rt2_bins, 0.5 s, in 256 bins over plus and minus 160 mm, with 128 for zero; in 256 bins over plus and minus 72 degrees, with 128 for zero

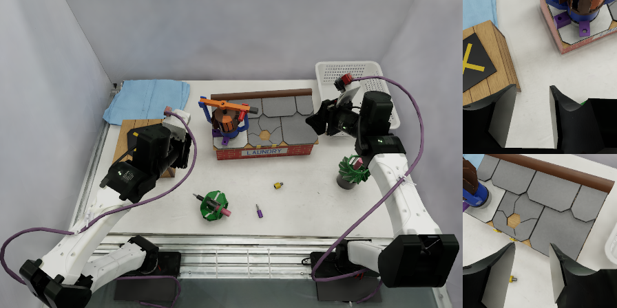R 367 -209 279, 77 55 -34, 52 -84 -19, 42. L 278 187 259, 83 -22 -52, -32 -94 -11, 42. Camera -157 10 958, 51 3 -86, 1 -100 -4

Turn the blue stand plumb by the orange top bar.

0 138 183 132 124 113 180 255 113 87 96 160 139 87 153
